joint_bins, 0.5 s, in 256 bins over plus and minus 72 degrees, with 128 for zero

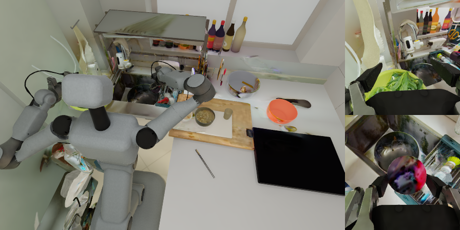R joints -111 -47 69 105 118 -33 3, 549 -114 333, 38 33 -86, 65 -76 0, 75. L joints 124 -36 -109 -140 -87 32 2, 417 324 523, 93 -26 -26, -27 -96 -1, 100. Camera -383 -387 1336, 57 8 -82, 15 -99 0

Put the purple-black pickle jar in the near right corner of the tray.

174 159 91 139 100 113 103 86 128 128 128 128 128 128 128 255
